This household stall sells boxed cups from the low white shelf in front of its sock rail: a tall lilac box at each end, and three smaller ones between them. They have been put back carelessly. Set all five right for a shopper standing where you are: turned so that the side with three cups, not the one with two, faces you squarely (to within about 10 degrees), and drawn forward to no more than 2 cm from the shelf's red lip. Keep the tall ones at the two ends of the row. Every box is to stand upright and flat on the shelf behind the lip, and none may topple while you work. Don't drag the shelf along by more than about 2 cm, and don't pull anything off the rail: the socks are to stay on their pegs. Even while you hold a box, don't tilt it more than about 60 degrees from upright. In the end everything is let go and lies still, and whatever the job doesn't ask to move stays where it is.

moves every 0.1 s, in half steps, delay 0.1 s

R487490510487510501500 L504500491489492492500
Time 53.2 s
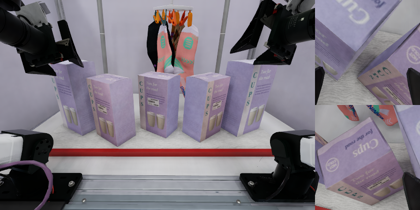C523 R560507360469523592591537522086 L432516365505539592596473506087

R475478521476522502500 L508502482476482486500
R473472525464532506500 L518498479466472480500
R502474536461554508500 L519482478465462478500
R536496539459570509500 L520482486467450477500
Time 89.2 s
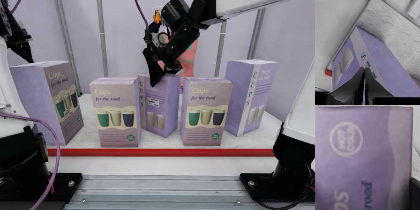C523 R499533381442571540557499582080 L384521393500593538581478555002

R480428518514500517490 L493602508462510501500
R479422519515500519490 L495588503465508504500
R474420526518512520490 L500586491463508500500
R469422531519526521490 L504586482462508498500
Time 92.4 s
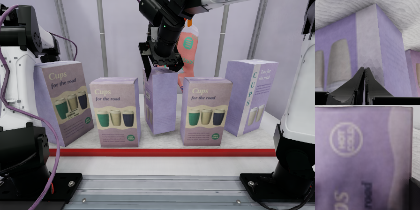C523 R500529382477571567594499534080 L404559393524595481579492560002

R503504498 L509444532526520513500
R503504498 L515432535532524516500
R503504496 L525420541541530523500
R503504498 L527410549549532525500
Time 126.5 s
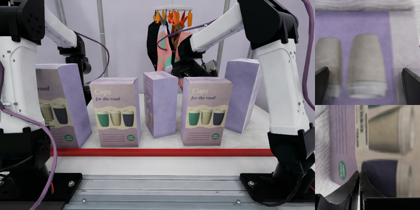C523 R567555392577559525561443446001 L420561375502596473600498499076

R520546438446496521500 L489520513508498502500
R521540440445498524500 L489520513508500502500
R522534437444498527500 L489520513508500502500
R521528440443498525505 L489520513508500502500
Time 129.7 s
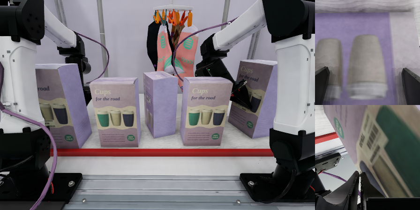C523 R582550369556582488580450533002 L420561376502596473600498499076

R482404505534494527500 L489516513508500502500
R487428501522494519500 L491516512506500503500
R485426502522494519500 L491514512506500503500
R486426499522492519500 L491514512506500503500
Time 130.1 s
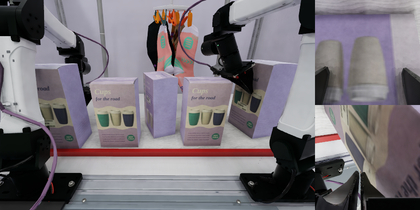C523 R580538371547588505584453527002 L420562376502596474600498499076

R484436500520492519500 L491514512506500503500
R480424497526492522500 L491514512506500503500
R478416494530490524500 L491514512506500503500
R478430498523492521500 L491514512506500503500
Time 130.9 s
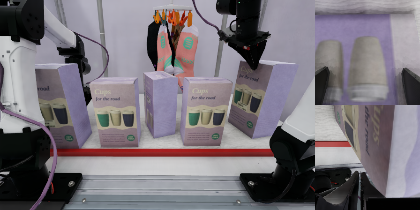C523 R576516370528590534591464520002 L420562376502596474600498499076

R478438501522500536500 L491514512506500503500
R481440515523506545500 L491514512506500503500
R485442522524510551500 L491514512506500503500
R496458534519514554500 L491514512506500503500
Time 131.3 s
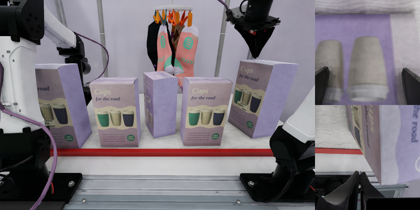C523 R576507371515589543597477513002 L420562376502596474600498499076

R500472546514516554500 L491514512506500503500
R518482561513520555500 L491514512506500503500
R530488573513520555500 L491514512506500503500
R547492575514518549500 L491514512506500503500
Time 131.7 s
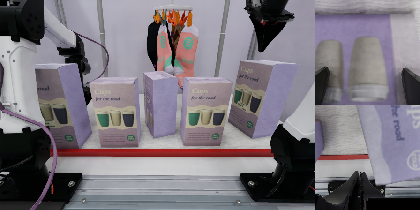C523 R582505374502590544600500496002 L420562376502596474600498499076

R554490571516516544500 L491514512506500503500
R551484563519510538500 L491514512506500503500
R555478556521508534500 L491514512506500503500
R554476547521506529500 L491514512506500503500
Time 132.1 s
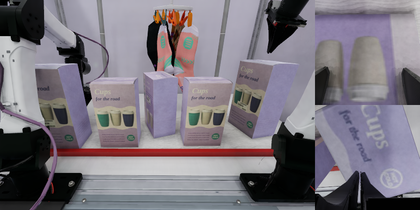C523 R592506379494589546597516482002 L420562376502596474600498499076

R551478542522504527500 L491514512506500503500
R541480536517502522500 L491514512506500503500
R527484531516498521500 L491514512506500503500
R519484530514498522500 L491514512506500503500
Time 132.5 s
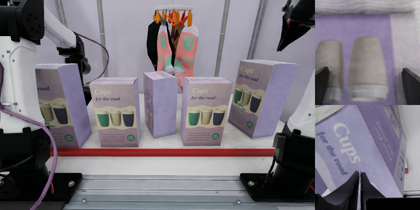C523 R603504383489585552593527476002 L420562376502596474600498499076

R514488529514498522500 L491514512506500503500
R512488530514500522500 L491514512506500503500
R509490529514498520500 L491514512506500503500
R509490529514498520500 L491514512506500503500
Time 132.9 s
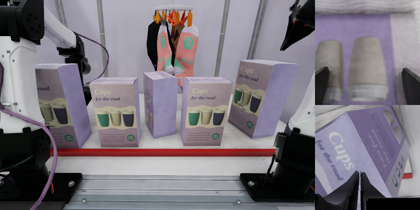C523 R606504384485583554591534474002 L420562376502596474600498499076

R510488531513500518500 L491514512506500503500
R512490530513500518500 L491514512506500503500
R508488526512500516500 L491514512506500503500
R503488521510498513500 L491514512506498503500
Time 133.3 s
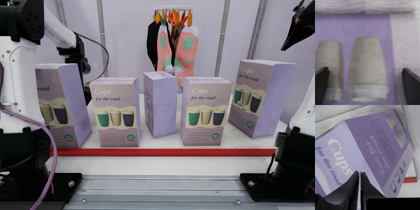C523 R608504386481580557588540473002 L420562376502596474600498499076

R497488520510498510500 L491514512506498503500
R495488519509496508500 L491514512506500503500
R496490518509496508500 L491514512506500503500
R496490518509498508500 L491514512506500503500
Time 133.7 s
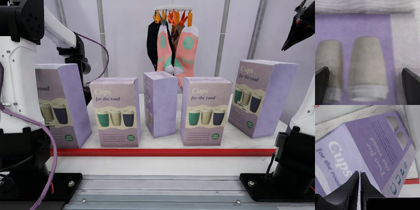C523 R608504386480579557587541473002 L420562376502596474600498499076

R497492515508498507500 L491514512506500503500
R500494512506498503500 L491514512506498503500
R503494510 L491514512506498503500
R504496507 L491514512506500503500
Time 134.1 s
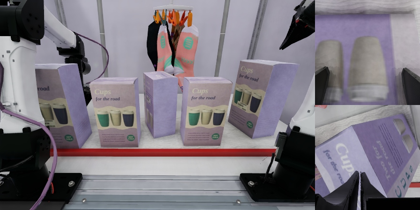C523 R607503388476577559586545476002 L420562376502596474600498499076

R505498504 L491514512506500503500
L491514512506500503500
L491514512506500503500
L491514512506500503500
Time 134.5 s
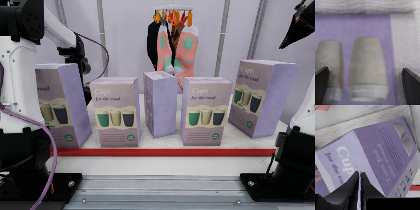C523 R608503388476576560586545476002 L420562376502596474600498499076

L491514512506500503500
L491514512506498503500
R517522514494504506500 L490518526509498504500
R533540530491506512500 L488522539512498505500
R542556543488508516500 L485526550512498505500
R537570553484506516500 L497512552516496505500
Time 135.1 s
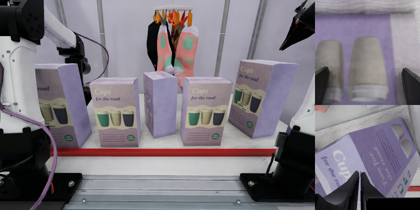C523 R611507391475578558584547473002 L420562376502596474600498499076

R522570556483504514500 L512496553520494503500
R511562551484502512500 L521482554524492502500
R500568546480498509500 L541462560531488501500
R491574542478494506500 L557446564537484500500
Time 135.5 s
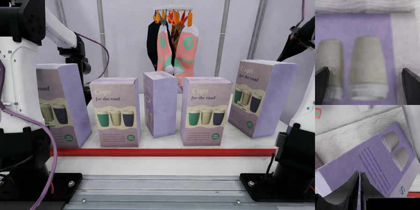C523 R616519399469580551579552467002 L421560376502596472600498500076

R489578534475494505500 L567436570541482500500
R488584520472492504500 L573428576548480500500
R488588507468492504500 L576428581552478498500
R486592499466492505500 L580430581551476497500
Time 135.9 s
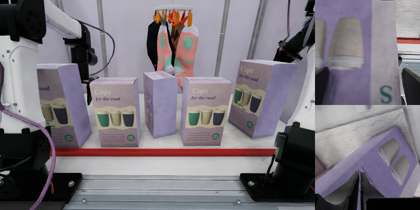C523 R614530404464583542578551465002 L428550378499598479600502503076

R481594483463490507500 L583430582553476496510
R480594472461490508500 L587428582554476495510
R482592464461488508500 L588428579556476494508
R484580456464486506500 L592426577558476493500
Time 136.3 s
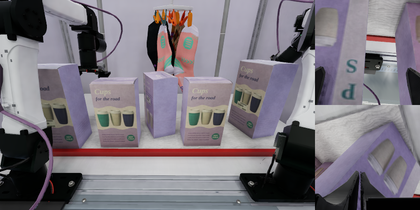C523 R613542402458586528577550460002 L439541381498599490600503509085

R483572450467486507500 L592426577558476493500
R483564445468484509500 L593424576561476493500
R486552446470486508500 L596426572560476492500
R489544449473486509500 L599426566560474492500
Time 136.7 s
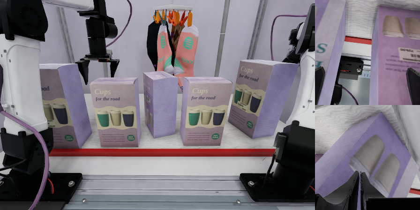C523 R612551398454587517577548458002 L450532383496600504599503514085

R487538445473488509500 L599426561560474489500
R482524453478490510500 L602428555559474487500
R477516460482492513500 L606432550558472485500
R476508470487494514500 L608434549558472485500
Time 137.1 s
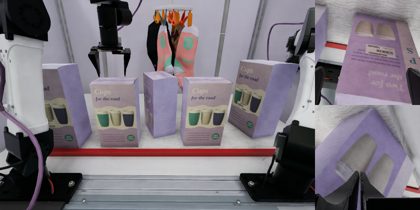C523 R611555395452587512577548458002 L462525384494598520598502520085

R472506475486496512500 L613442546559472483500
R466504480488496511500 L617452544557472484500
R463502484488496511500 L620464542555472483500
R454500492488496511500 L626472544558474481500
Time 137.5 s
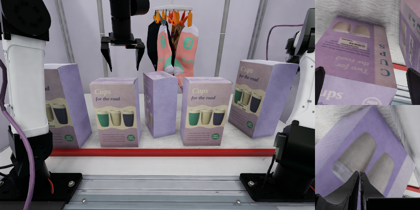C523 R610556394450586510576549458002 L474520381490593535597501525085

R443498500490494510500 L629482542557476479500
R439498502489494513500 L620488542554478479500
R431498504489492513500 L619490541559480474500
R430498503486492512500 L618492534561484470500
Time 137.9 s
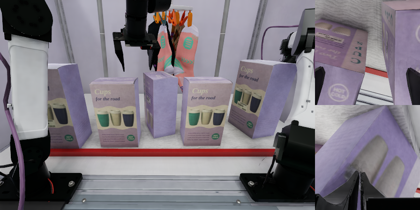C523 R605556396449585508577550460002 L484520378486587548596500527085

R420498501485490513500 L602490539554486470500
R410498500482488513500 L587476545545488466500
R408498495481486511500 L572464551535488460500
R408498488478486510500 L564466549529490461500
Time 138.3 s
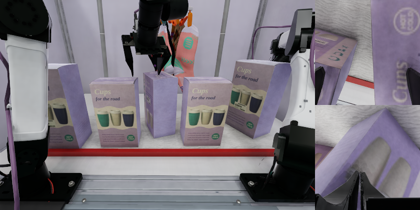C523 R597556399448585505579550465002 L490522376484580558596499528085

R411496481479484507500 L561468544528492464500
R414496473478482506500 L559470543526492465500
R414496466476480502500 L555470540524494468500
R416496458474480499500 L551472533520496470500
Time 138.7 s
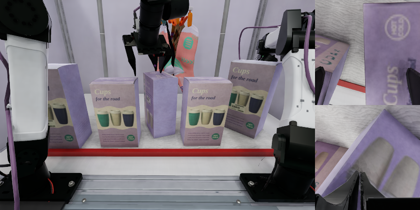C523 R586556401448585499582550471002 L492522379486578561595493530085

R420496451474478494500 L545476527516498475500
R425494444474476490500 L540480521513500479500
R432490437475474484500 L530484517511500482500
R438484434476472481500 L524488514507500487500
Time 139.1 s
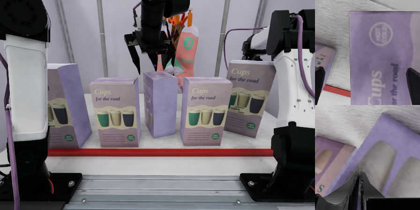C523 R575558400451587489586546479002 L495520381491575565594485531085

R443480427478470478500 L517492509505500493500
R448476424482468476500 L510498506
R465474430482478480500 L507500501
R473474432483484482500
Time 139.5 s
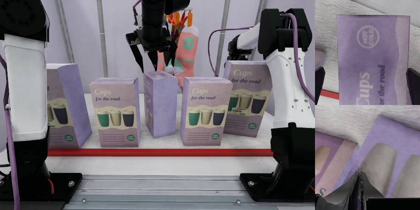C523 R566558395461590481592538491002 L497518382493574567593480531085

R482476435485490486500
R483478434483492486500
R487476441484492488500
R496478452485494490500
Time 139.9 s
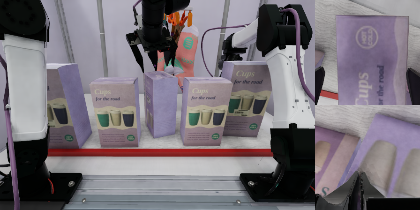C523 R563558392464591479593535494002 L497518382493574567593480531085

R501480465486496492500
R500480472486498492500
R501480477486498492500 L500504500
R500480484486496492500 L499506498
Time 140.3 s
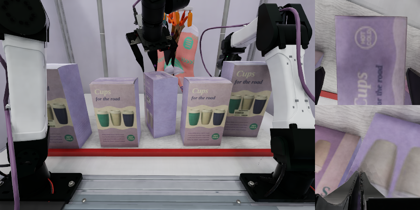C523 R563557392465591479594535494002 L497518383494574567593480531085

R500484488485496494500 L499508498
R499492489484496493500 L500506500
R499498482483496494500 L500506500
R499496478483496494500 L500504500
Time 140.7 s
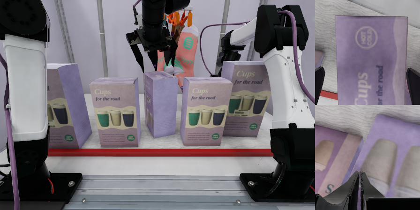C523 R563556395465591479594535494002 L497518383493574567593480531085

R499494473484496493500
R499494473485496494500
R499494473487496493500
R499494473487496493500
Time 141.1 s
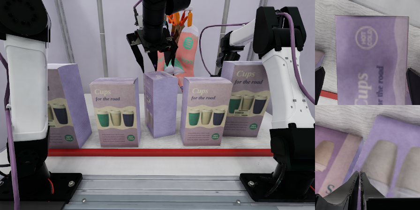C523 R563556395465591478594534494002 L497518383493574567593481531085

R500494475487496493500
R501496481491498496500
R503498489494500497500
R503500496
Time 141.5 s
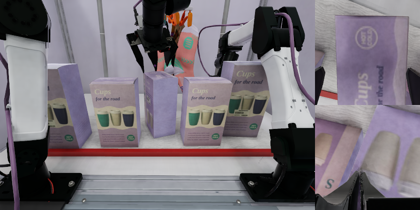C523 R563555392468591473595532494002 L497518383493574567593481531085

hold
hold
hold
R512506516510500494505 L503502496496500497500
R521512534523500485505 L505504493494498497500
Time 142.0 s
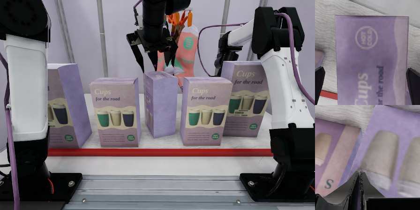C523 R563555392468591473595531494002 L497518383493574567593481531085

R535518549532500475539 L505512493494498497500
R544522562540498468537 L508518493495498496500
R549524539528496464540 L509524495495500496500
R553524513512496461536 L511528496
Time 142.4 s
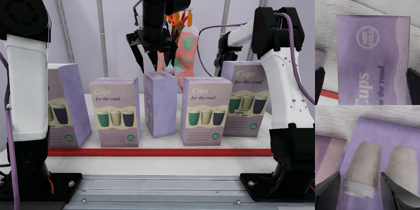C523 R568560396480596480598520497045 L497519383492574566593481532085

R551522492500496463531 L511528496
R547522481492496465515 L515520498
R532516475495496475500 L521518500496500497500
R520512470496498484500 L525516500
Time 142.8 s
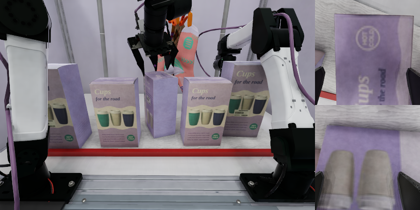C523 R575562394496597476600504499075 L498521383492575566593482532085

R508508461501498493500 L529518502494500501500
R504498459507498496500 L529514502
R504488450510498497500 L522506502495500503500
R504482442508498498500 L515504498494500506500
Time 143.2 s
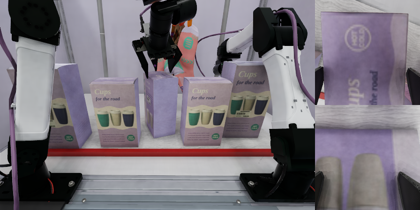C523 R576565388498596474600501498075 L500524384489576565594486532086

R503484441505498497500 L515504498494500506500
R502488439 L511506496495500507500
R501490444 L507508496494498510500
R501492449 L506512494494498510500
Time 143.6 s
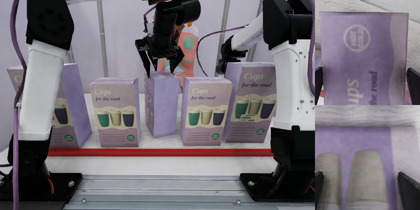C523 R576564381499597476600501498075 L502524384487576563594489532086

R500492463 L504516495493498513500
R500494475 L501520493493498513500
R499494482 L501524493492498511500
R500494484 L502526495494498510500
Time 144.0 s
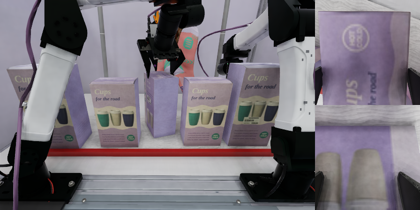C523 R576564378499597476600500499075 L501526384480577561595499532086

R500494484 L503528496496498505500
R500494484 L504528495
R500494484 L503530496
R499494487 L503534496
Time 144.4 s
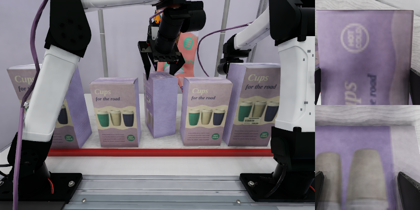C523 R576564377500597477600500499075 L501529384477576561595502533087

R501496493 L502532495
R502498495 L501528493
R503498496 L501522493
R501498497 L501514493495500496500
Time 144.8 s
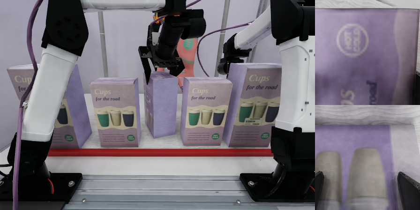C523 R576564376500597477600500499075 L501532384477576561594503533087

R501498497 L501508493495500496500
R501498497 L501506493495500496500
R501498497 L501506493495500496500
R501498497 L501506493495500496500
R501498497 L501506493495500496500
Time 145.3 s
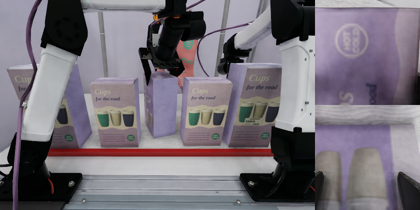C523 R576564376500597477600500499075 L501533384477576561594503533087

R501498497 L501504493495500496500
L501502493
L501502493
L502500495
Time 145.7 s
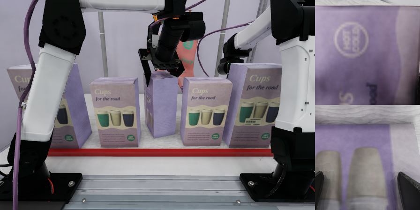C523 R576563376500597476600500499075 L501533383478577560594502533087

L500500496
hold
L498496501
L498496501
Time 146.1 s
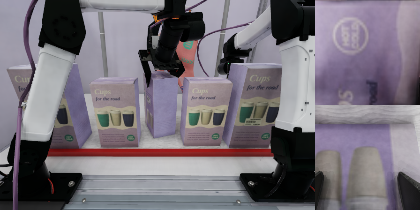C523 R576563376500597476600500499075 L501534382478578559595502533087

L497494504
L497494504
L497494504
L497494504
L497494504
L497494504
L497494504
L499494503
L499494503
L499494503
L500496504504500500483
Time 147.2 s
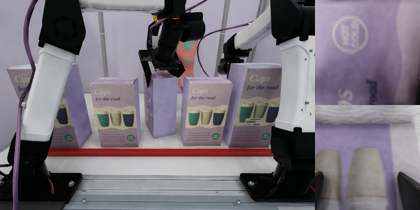C523 R576563376500597476600500499075 L501534382478578558595502533087

L500494504504500500483
L498482508506500499485
L497468511510498497488
L496454514512498498489
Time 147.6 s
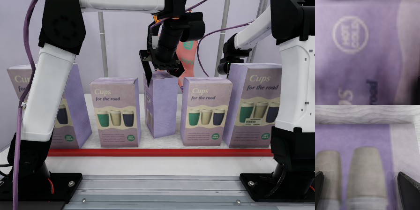C523 R576563376500597476600500499075 L501534382478578558595502533081

L497440515515498494489
L505442509515514494489
L509458500514530497490
L512468493512544498490
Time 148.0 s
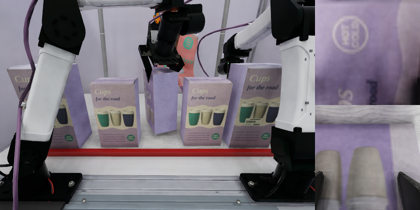C523 R576563376500597476600500499075 L501530382482578560595499530081

L519468489511554496490
L528466493512558493490
L540470498510562490490
L547476501508562491490
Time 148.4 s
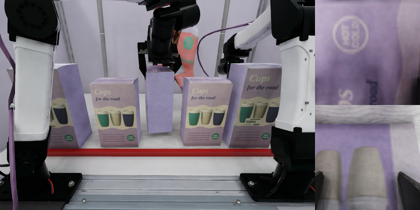C523 R576563376500597476600500499075 L500528379495576564600501508081

L550478504508564489490
L551476508508564486490
L548474512510566485490
L547468517510566485490
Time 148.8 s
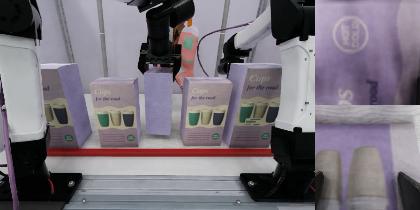C523 R576563376500597476600500499075 L503529377512578561598501480081

L545464523511564482490
L547462526513566481490
L549464525514566480490
L548462524514568480490
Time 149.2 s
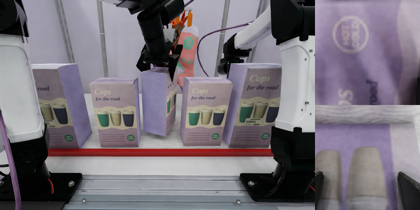C523 R576563376500597476600500499075 L504529379527579555590501456081

L548458524516570480490
L547456526515570478490
L546454525517572477490
L545454523516572475490
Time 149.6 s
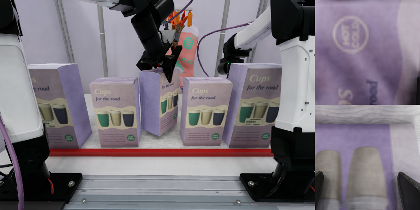C523 R576563376500597476600500499075 L504529381540580545576500434081

L544454521516572475490
L543454519516574475490
L540454519517574477490
L541454516517576477490
